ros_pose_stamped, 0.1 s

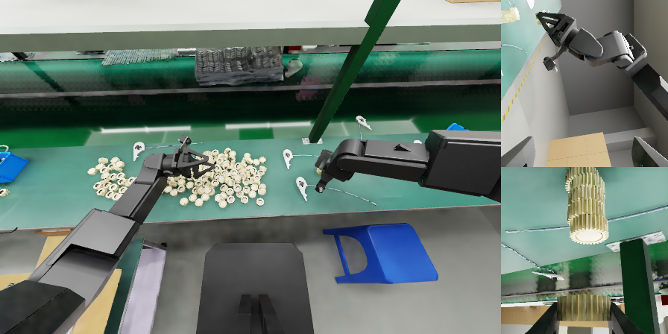R 536 -281 131, 59 -36 -72, 51 86 0, 30. L 483 159 204, 1 -100 9, -14 8 99, 60. Base. Camera 218 24 641, 50 0 -87, 0 -100 0
right_pose: {position: {x: 0.5361, y: -0.2807, z: 0.1309}, orientation: {x: 0.246, y: 0.895, z: -0.100, w: 0.359}}
right_gripper: {position: 0.0302}
left_pose: {position: {x: 0.4828, y: 0.1588, z: 0.2044}, orientation: {x: 0.675, y: -0.043, z: 0.053, w: 0.735}}
left_gripper: {position: 0.0596}
base: {forward: 0.0000, left: 0.0000, turn_left: 0.000}

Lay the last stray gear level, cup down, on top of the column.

right_pose: {position: {x: 0.5380, y: -0.2795, z: 0.1317}, orientation: {x: 0.245, y: 0.894, z: -0.099, w: 0.361}}
right_gripper: {position: 0.0230}
left_pose: {position: {x: 0.4830, y: 0.1588, z: 0.2046}, orientation: {x: 0.674, y: -0.043, z: 0.053, w: 0.735}}
left_gripper: {position: 0.0602}
